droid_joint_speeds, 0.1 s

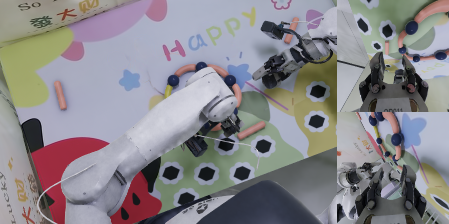R joints -17 -25 -14 -65 58 -9 77, 388 -303 89, -6 82 -57, -23 -57 -79, 48. L joints 29 -100 -10 -69 -160 2 79, 309 -172 99, -14 -22 -97, 95 24 -19, 48. Camera 136 64 1282, 21 -8 -97, -37 -93 0

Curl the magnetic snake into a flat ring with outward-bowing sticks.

[0.00, 0.00, 0.00, 0.00, 0.00, 0.00, 0.00, 0.62, 0.02, 0.02, 0.01, -0.10, 0.07, -0.14, -0.03, 0.62]
